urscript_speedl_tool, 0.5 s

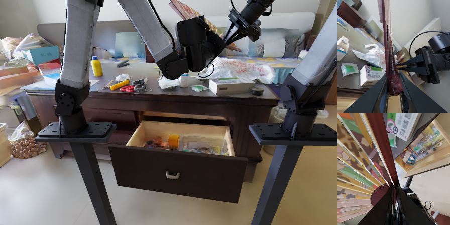R 205 57 660, -54 79 30, 33 53 -78, 9. L 148 63 615, 43 -11 90, 57 -74 -36, 21. Camera 801, -1 45 89, 100 3 0

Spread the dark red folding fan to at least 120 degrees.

speedl(in_tool([0.002, 0.038, 0.005, -0.02, -0.05, 0.42]), a=5) # right
rq_move(234) # right
speedl(in_tool([0.007, 0.002, 0.002, 0.01, 0.01, -0.02]), a=5) # left
rq_move(230) # left
